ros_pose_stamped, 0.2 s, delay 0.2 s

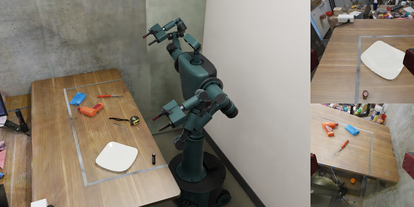R 269 -489 374, 89 1 -45, 14 -96 26, 86. L 504 408 296, 90 0 -44, 0 -100 0, 86. Base. Camera 911 1539 1248, -27 -78 -56, -94 33 0
right_pose: {position: {x: 0.2691, y: -0.4885, z: 0.3744}, orientation: {x: 0.843, y: 0.130, z: 0.518, w: 0.073}}
right_gripper: {position: 0.0860}
left_pose: {position: {x: 0.5037, y: 0.4078, z: 0.2963}, orientation: {x: 0.848, y: -0.001, z: 0.531, w: 0.000}}
left_gripper: {position: 0.0860}
base: {forward: 0.0000, left: 0.0000, turn_left: 0.000}

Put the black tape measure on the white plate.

right_pose: {position: {x: 0.2692, y: -0.4887, z: 0.3746}, orientation: {x: 0.842, y: 0.129, z: 0.518, w: 0.073}}
left_pose: {position: {x: 0.5037, y: 0.4080, z: 0.2963}, orientation: {x: 0.848, y: 0.000, z: 0.531, w: 0.000}}
base: {forward: 0.0136, left: -0.0135, turn_left: 0.000}
